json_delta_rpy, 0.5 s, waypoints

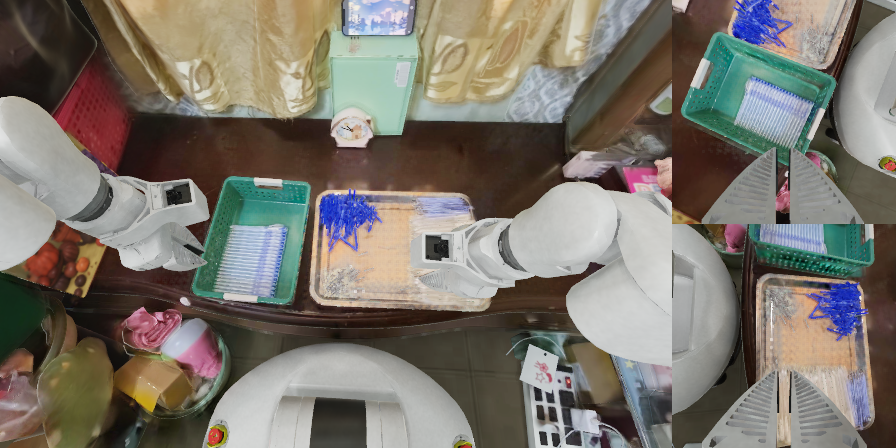R 445 -145 151, 20 20 -96, 98 -1 20, 14. L 442 266 184, 12 -7 -99, -93 -35 -8, 15. Camera 241 -4 722, 46 5 -89, 6 -100 -2

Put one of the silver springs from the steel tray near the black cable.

{"right": {"position": {"x": 50.9, "y": 96.6, "z": -90.7}, "rotation": {"roll": -12.0, "pitch": 11.7, "yaw": 20.8}}, "left": {"position": {"x": 41.3, "y": -28.1, "z": -31.0}, "rotation": {"roll": 4.5, "pitch": -2.7, "yaw": -11.0}}}
